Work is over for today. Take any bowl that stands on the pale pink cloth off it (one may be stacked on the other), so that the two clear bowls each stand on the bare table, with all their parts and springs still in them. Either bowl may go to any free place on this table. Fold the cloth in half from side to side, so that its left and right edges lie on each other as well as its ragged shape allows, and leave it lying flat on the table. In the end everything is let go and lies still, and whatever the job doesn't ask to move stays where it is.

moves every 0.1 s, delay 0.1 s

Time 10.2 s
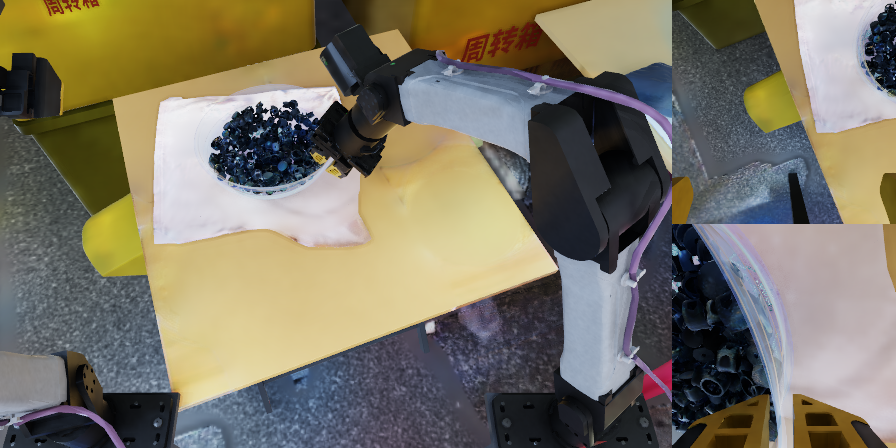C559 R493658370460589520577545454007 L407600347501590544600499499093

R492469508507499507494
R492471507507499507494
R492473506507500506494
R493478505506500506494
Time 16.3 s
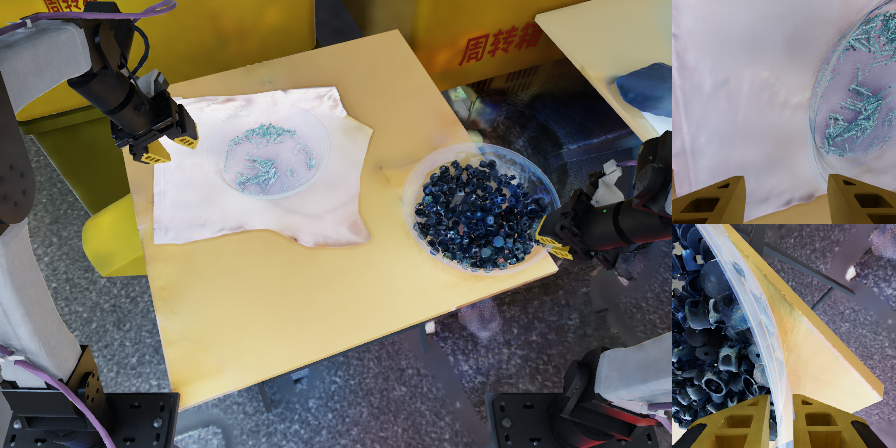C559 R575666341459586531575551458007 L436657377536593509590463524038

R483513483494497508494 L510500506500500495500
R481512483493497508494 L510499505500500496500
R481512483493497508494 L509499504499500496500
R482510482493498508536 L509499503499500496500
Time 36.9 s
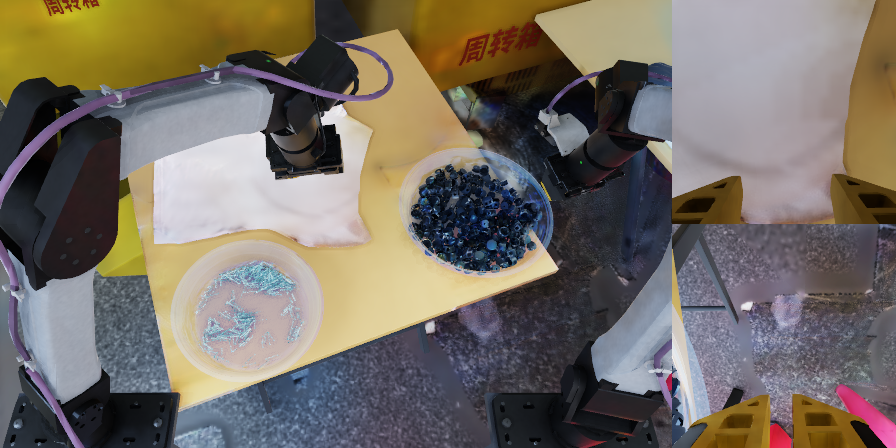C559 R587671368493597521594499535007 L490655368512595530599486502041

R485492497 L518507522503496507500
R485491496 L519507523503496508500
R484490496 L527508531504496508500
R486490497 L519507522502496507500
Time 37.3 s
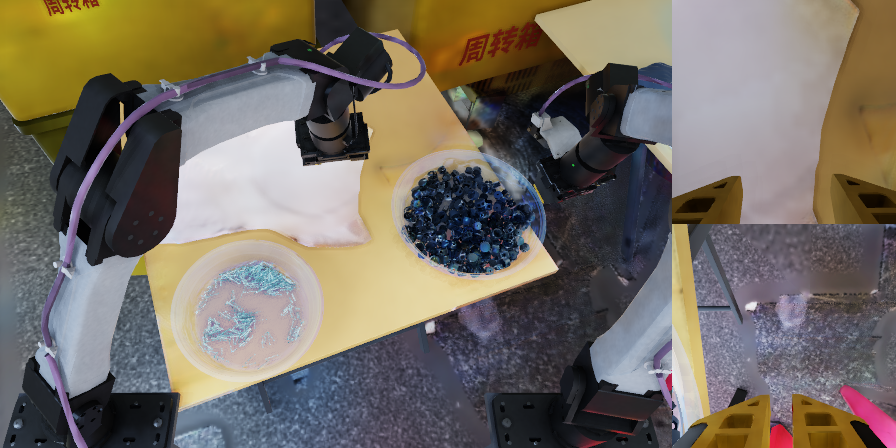C559 R584672367493598521593499536007 L499658377508594533599490505041

R487491497 L511514514501497508500
R488491497 L505518509500497508500
R488491496 L505521510501497507500
R489491497 L506521509501498506500
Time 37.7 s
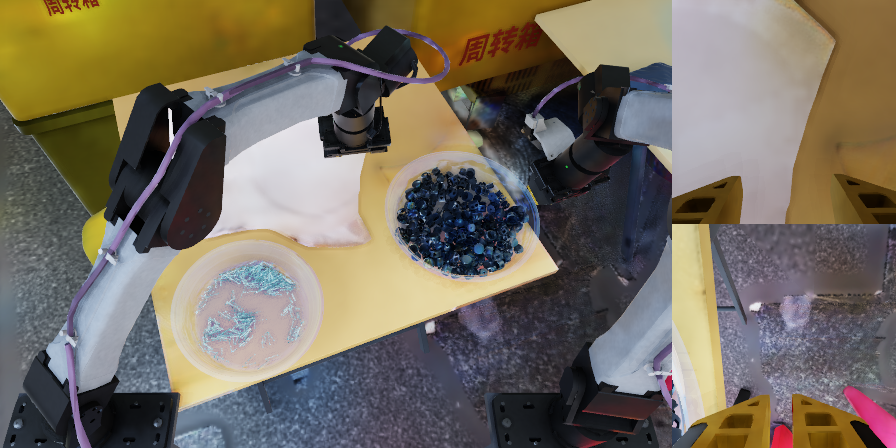C559 R582672366492597521593500536007 L505663383504594534599493507041

R491491497 L504514507502498505500
R493491498 L503510505502498504500
R494491499 L501507504502499504500
R494491499 L500508503502499503500
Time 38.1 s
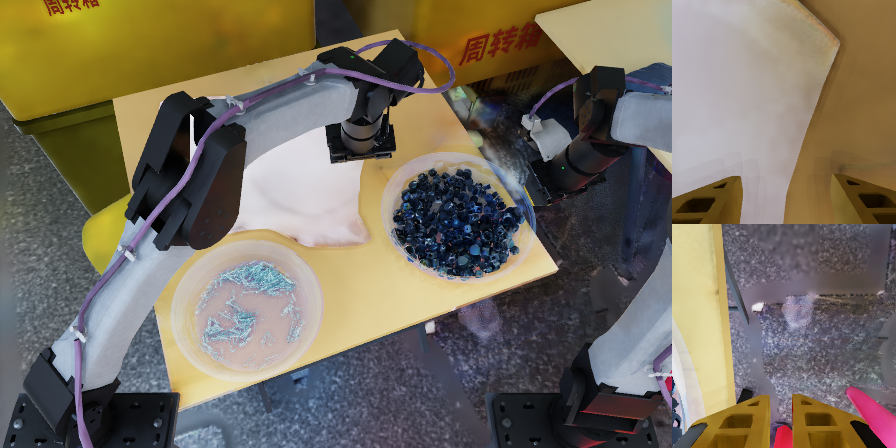C559 R581672366492597521593500536007 L506668385502594534599495509041

R495491499 L500510502502499503500
R496492499 L499512502502499503500
R497495499 L499515502502500503500
R498498498 L499516502502500503500
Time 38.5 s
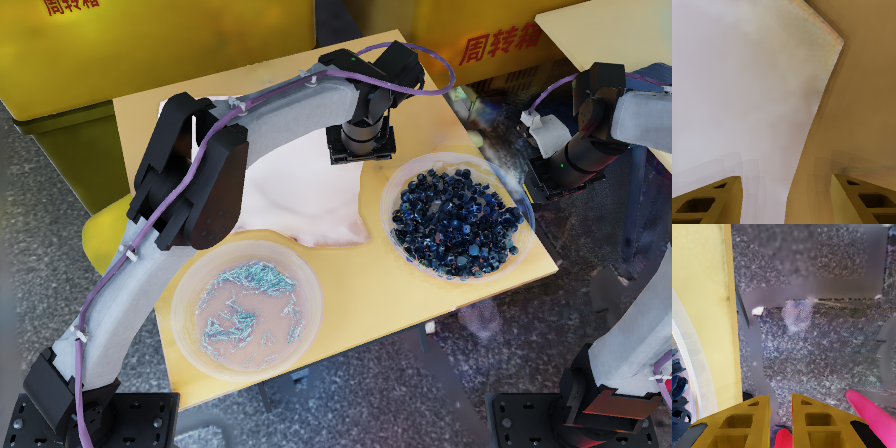C559 R580670366492597523593499536007 L506669384501594534599496509041

R499500497 L501512503502500503500
R499500498 L502509504502500502500
L502507504503500502500
L502506504503500502500
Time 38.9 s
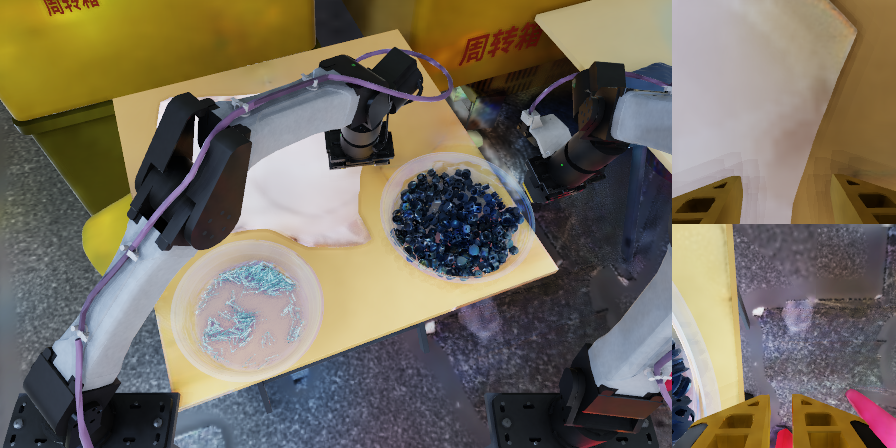C559 R579670366492597523594499535007 L506672384500594533600497509041

L502505504503500502500
L501505504503500502500
L501505503
L501503502
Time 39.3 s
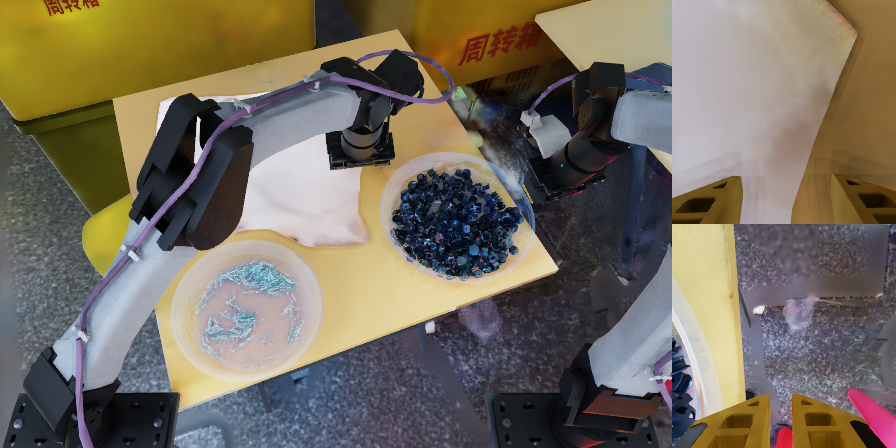C559 R579670366492597523594500535007 L506672384499594534600497509041

L501501502
hold
hold
hold
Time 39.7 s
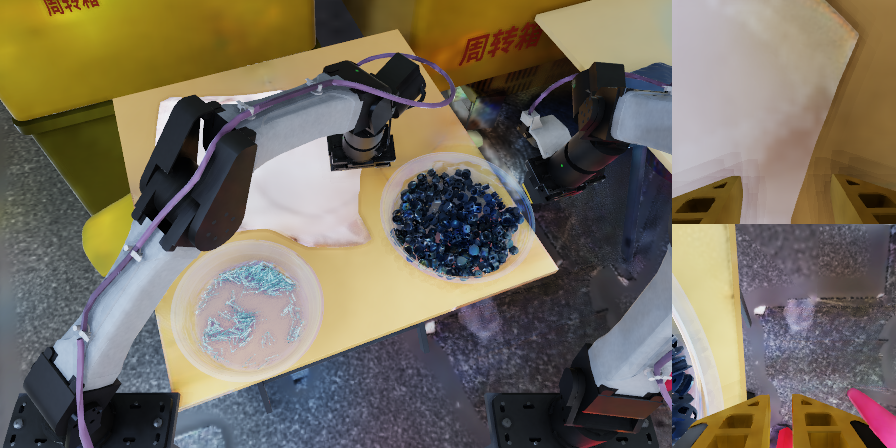C559 R579670366491597523594500535007 L506673385498594535600498509041

L501498500
L501498500
R507490503 L501498501500500500460
R513481505 L501498500500500500460
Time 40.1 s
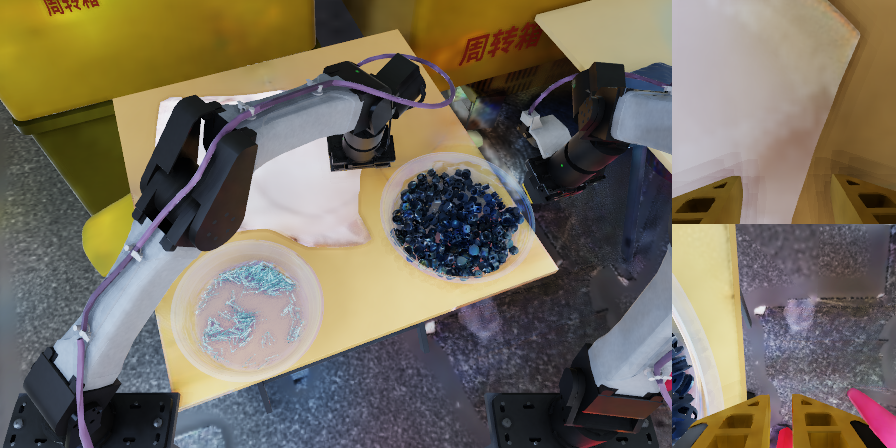C559 R579670365491597522594500535007 L506673385498594535600498509030

R516467507500500500506 L500498500500500500481
R518456510501500499506 L499499499499500500491
R517451508 L499500499499500500491
R511465502 L500499499499500500491
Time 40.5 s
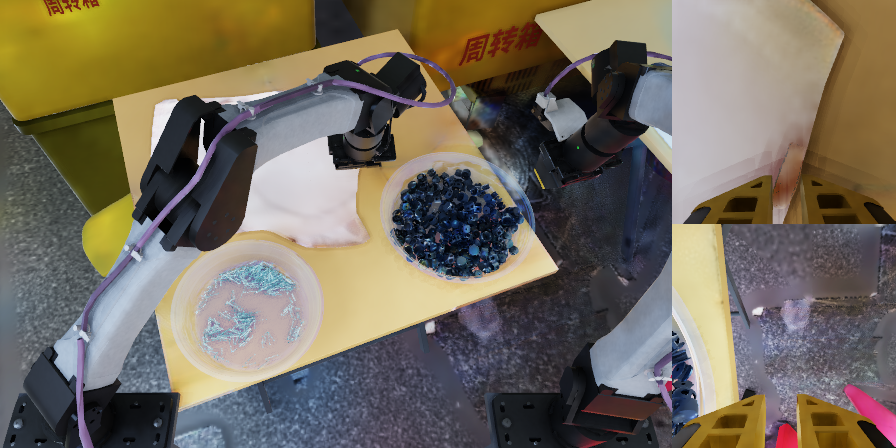C559 R583661368491597523594500533012 L506673385498593536600498509010

R507467495500499500520
R504465490500501500520
R504456491502503500510 L498501498
R505460496504504500500 L498502498
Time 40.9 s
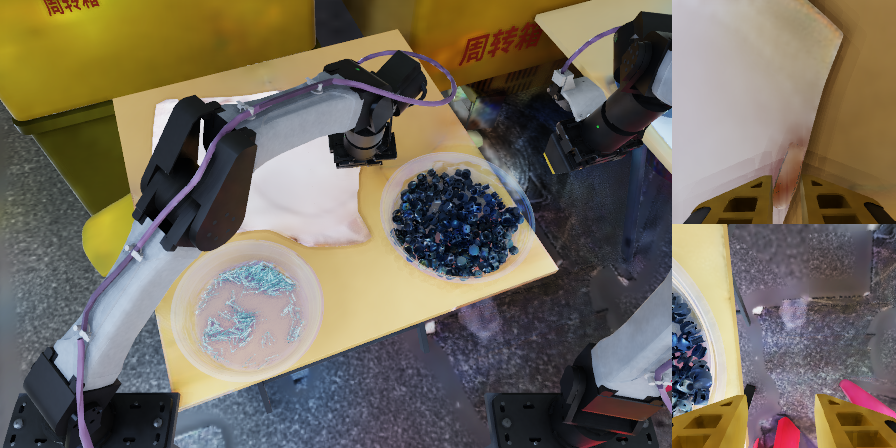C559 R584650367491597523595500533031 L507672386499593536600497509010

R505462493505508501526 L498497498499500499491
R504464487505512502526 L498492499
R503459485507515502514 L497487499499501497491
R503446483511518502526 L494473499500501494491
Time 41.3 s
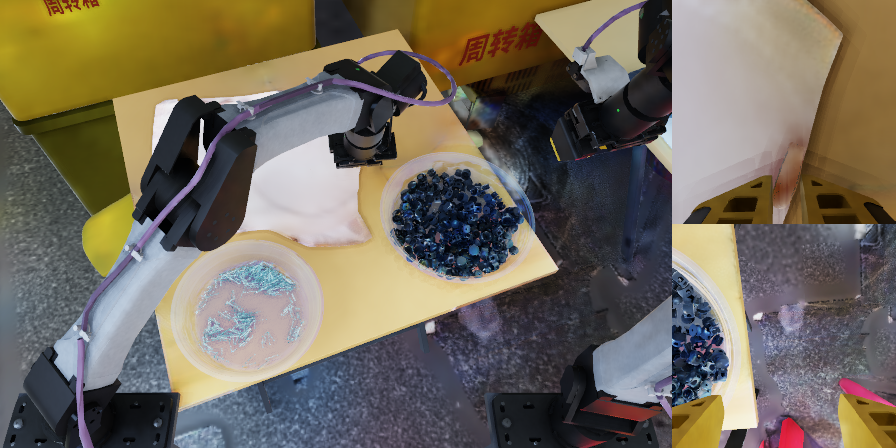C559 R585638364492595529596500527056 L507672385499593536600498509010

R503439481513521502526 L492459500500501491491
R504445484511520502526 L491452499501501490491
R506455487509519501513 L491447503502500489491
R507476494504514500507 L492458503502501492491
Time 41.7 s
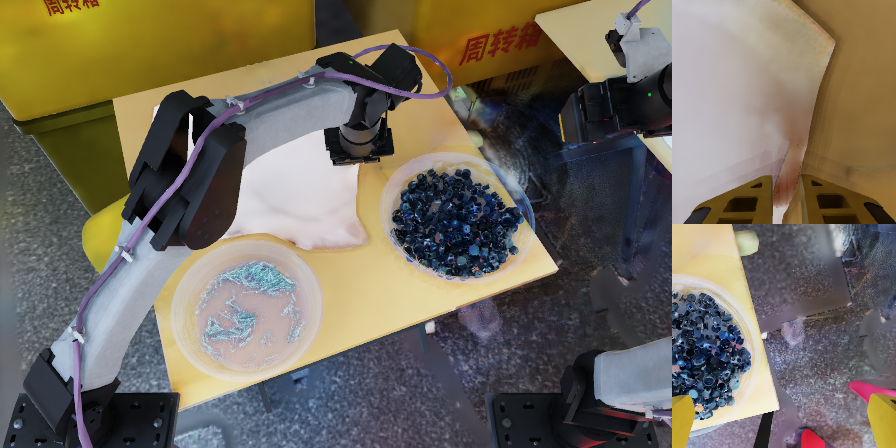C559 R583621357495590543599500510089 L505667384503594535599494509010

R508491498501509499500 L494472501501501495491
R509497502500506498500 L496484498500502497491
R509496504500504497500 L496486497499502497491
R509496505501504497500 L496486497499501497491
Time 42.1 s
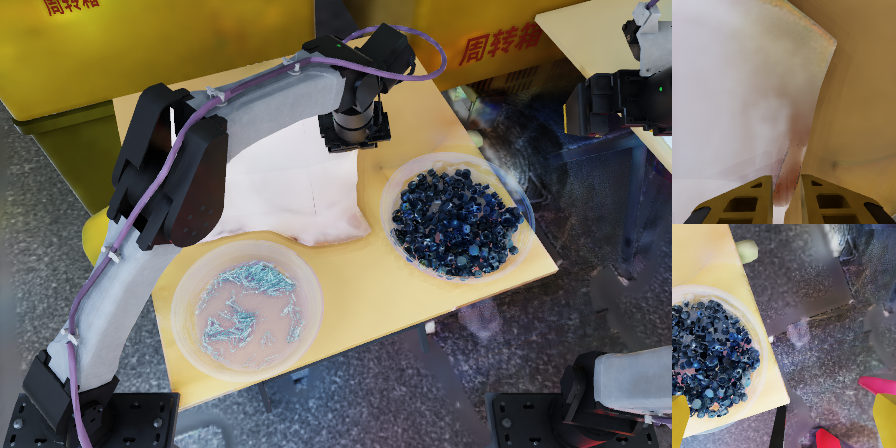C559 R583617355495590544600503503092 L505662386506593536599490510010

R509496506501503496500 L496486498
R508497506501503497500 L496485499
R506498506501502497500 L498486500
R504501505 L499490500
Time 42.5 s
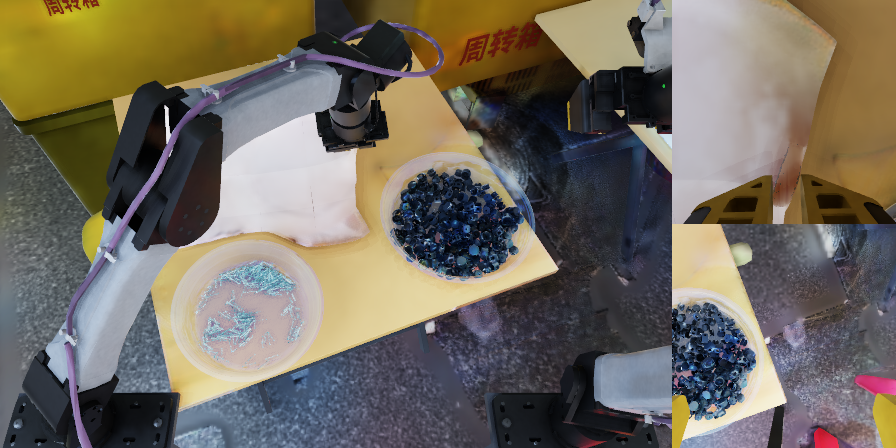C559 R584616355498589545600501501092 L504660385508593535599489509010

R503502504 L500497500
R502501504 L500503499
R501500503 L500504499
R500499503 L500504500
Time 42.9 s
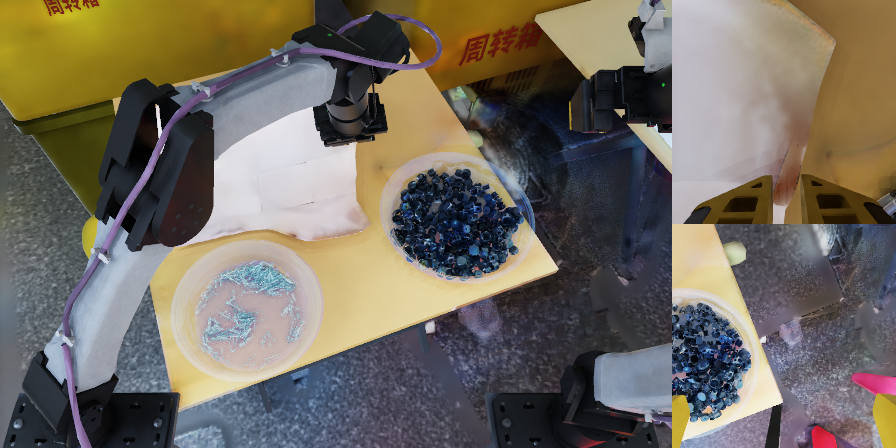C559 R585617355500590544600500500092 L504658385509593536599487509010

R500498503 L500503500
R500499502 L500503500
L500503500
L500503500
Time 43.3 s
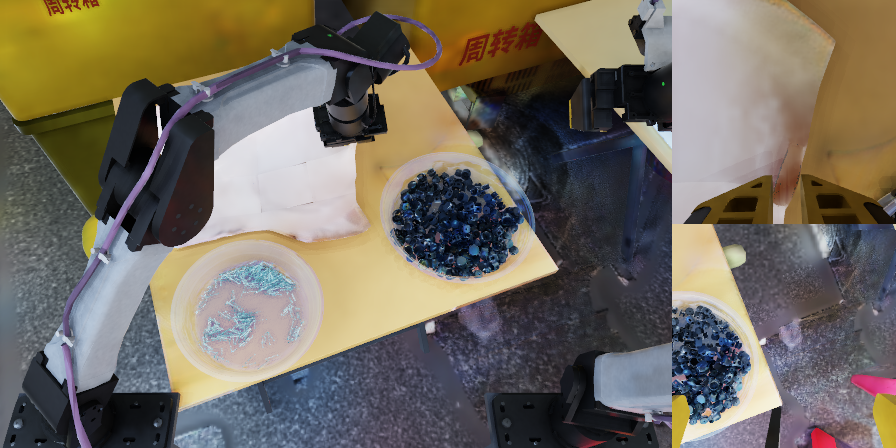C559 R585616356500589545600500500092 L503658385509593536599487509010

L500503500
L501502500
L501502500
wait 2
L496493500501500498491
L492483500501500496491
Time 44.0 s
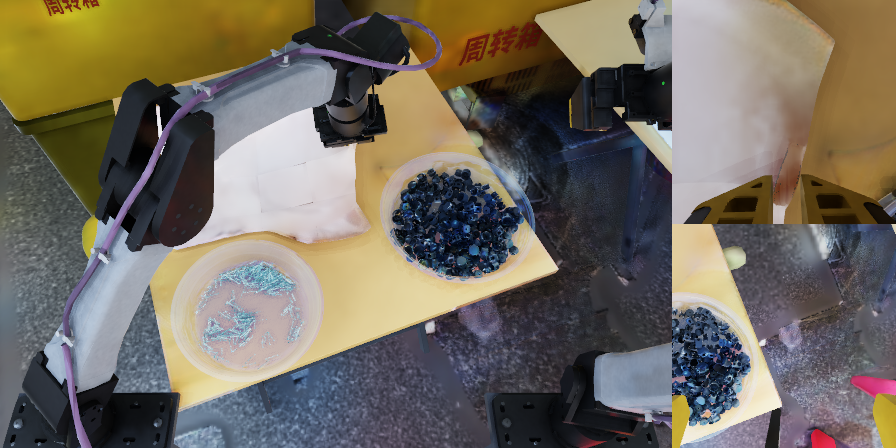C559 R585616356500589545600500500092 L503658385509593536599488509010

L483465501501500492491
L477442506504500486491
L469430507506500483491
L465431506506501482491
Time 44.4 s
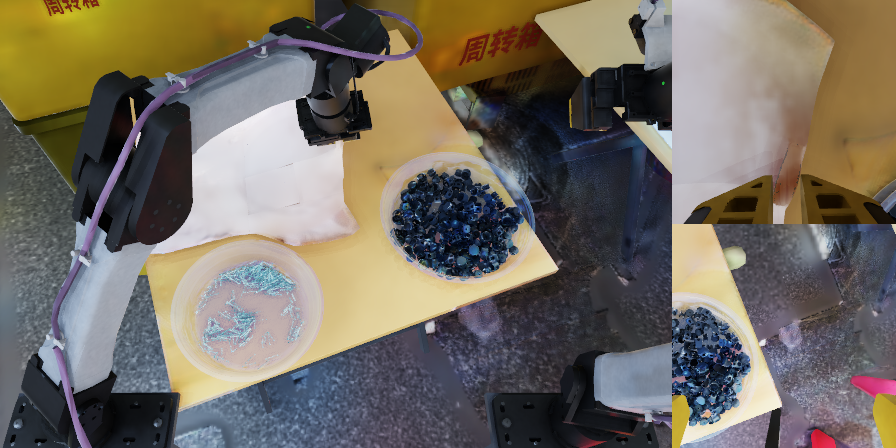C559 R585616356500589545600500500092 L496653383512594533598484511010

L463442505506502482491
L463454504505503483491
L464466503504503485491
L467471504505504485491
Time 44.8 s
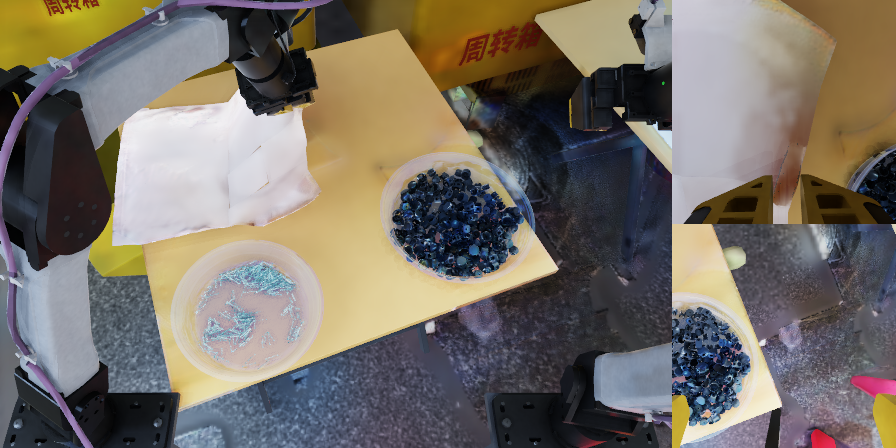C559 R585616356500589545600500500092 L480637384524590535594469513010

L474475504506504487491
L473479504506505488491
L472480505507505489491
L472482505507504490491
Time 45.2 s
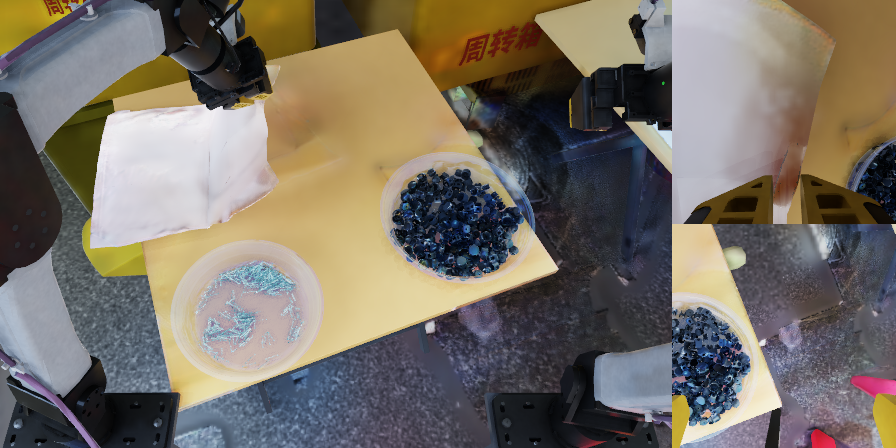C559 R585616356500589545600500500092 L467634383533588535591461514010

L473485506507504492491
L478487506507505494491
L482489505507505495491
L485490505507505496491
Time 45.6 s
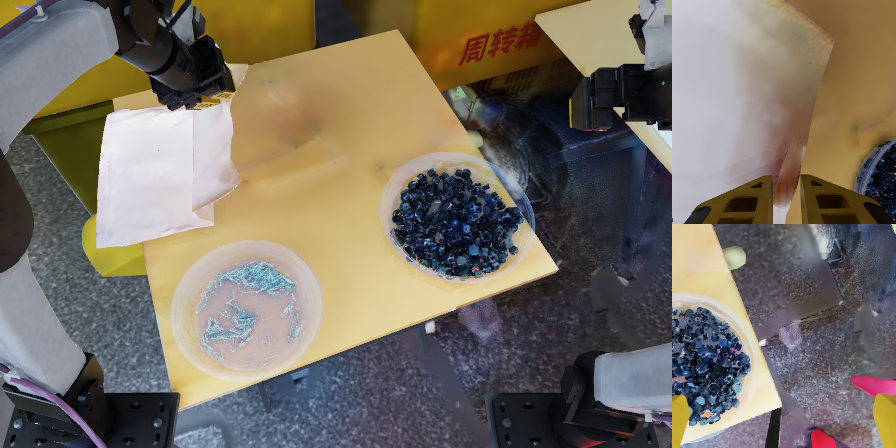C559 R585616356500589545600500500092 L455633383536586535589457515010

L489489505508505496491
L493488505508504497491
L495488506508504497491
L496488506508503497491
